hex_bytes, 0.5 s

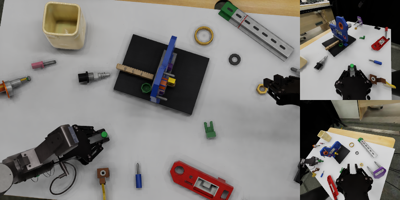R 251 917 229, -50 70 50, 86 35 38, 20. L -109 1053 134, 78 51 38, 44 0 -90, 15. Camera 1087, 0 98 20, 100 0 0

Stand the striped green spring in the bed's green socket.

800800800800800800B4C8377FC7E08158067F7FFF
